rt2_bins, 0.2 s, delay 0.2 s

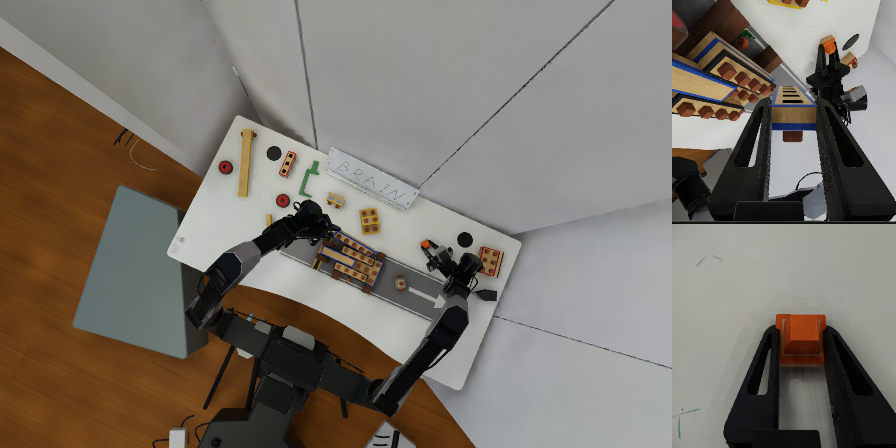R 534 -288 16, 44 75 -50, 86 -50 1, 31. L 428 41 166, 27 -65 -71, 76 -31 58, 31. Camera 330 -4 1430, 10 4 -99, 41 -91 0

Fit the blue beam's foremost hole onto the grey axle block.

0 128 128 128 128 128 129 134 128 128 128 128 128 128 255
